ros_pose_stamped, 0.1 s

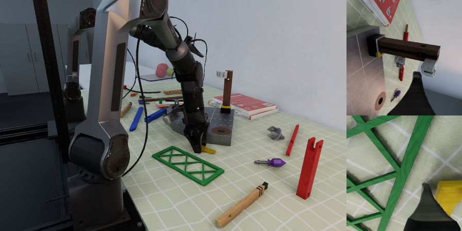R 304 -159 15, 13 -12 -98, 80 60 3, 38. L 471 126 223, 62 -66 -42, 28 -31 91, 46. Camera -46 -676 337, 42 84 -34, 89 -45 0
right_pose: {position: {x: 0.3043, y: -0.1587, z: 0.0151}, orientation: {x: 0.445, y: 0.891, z: -0.026, w: 0.086}}
right_gripper: {position: 0.0379}
left_pose: {position: {x: 0.4709, y: 0.1255, z: 0.2228}, orientation: {x: 0.785, y: 0.306, z: 0.202, w: 0.500}}
left_gripper: {position: 0.0460}

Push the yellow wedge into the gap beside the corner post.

right_gripper: {position: 0.0000}
left_pose: {position: {x: 0.4708, y: 0.1255, z: 0.2231}, orientation: {x: 0.785, y: 0.306, z: 0.202, w: 0.500}}
left_gripper: {position: 0.0466}
